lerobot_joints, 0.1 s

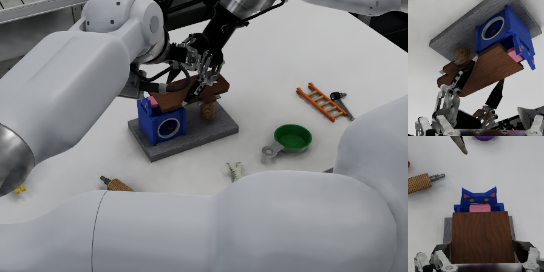R joints 16 61 -47 64 33 -27 -64, 608 16 104, 4 64 -77, 100 -7 0, 72. L joints -27 -37 55 -108 80 -46 14, 566 46 203, 50 -50 -71, 70 71 0, 75. Camera -211 454 807, 64 -39 -66, -52 -85 0
{"right_j1.pos": 15.7, "right_j2.pos": 60.9, "right_j3.pos": -47.4, "right_j4.pos": 64.1, "right_j5.pos": 32.7, "right_j6.pos": -27.5, "right_j7.pos": -63.6, "right_grip.pos": 82, "left_j1.pos": -27.1, "left_j2.pos": -37.1, "left_j3.pos": 55.0, "left_j4.pos": -107.7, "left_j5.pos": 79.7, "left_j6.pos": -46.4, "left_j7.pos": 14.2, "left_grip.pos": 86}

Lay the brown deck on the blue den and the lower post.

{"right_j1.pos": 15.0, "right_j2.pos": 61.2, "right_j3.pos": -47.4, "right_j4.pos": 63.8, "right_j5.pos": 32.8, "right_j6.pos": -26.7, "right_j7.pos": -62.8, "right_grip.pos": 35, "left_j1.pos": -27.1, "left_j2.pos": -37.1, "left_j3.pos": 55.0, "left_j4.pos": -107.7, "left_j5.pos": 79.7, "left_j6.pos": -46.4, "left_j7.pos": 14.2, "left_grip.pos": 86}
